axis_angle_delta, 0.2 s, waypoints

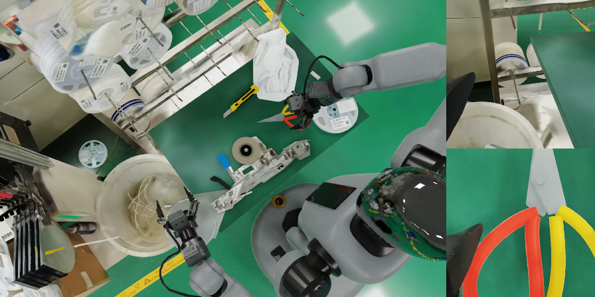R 364 -153 35, 24 40 -88, 86 -50 1, 97. L 416 341 97, 93 -24 -28, -24 -97 4, 98. Camera 225 274 1176, 17 -15 -97, -66 -75 0

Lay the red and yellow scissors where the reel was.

right position: -0.2 -0.1 -0.1; rotation: 0.66 0.32 0.67 0.2; gripper: 6.9
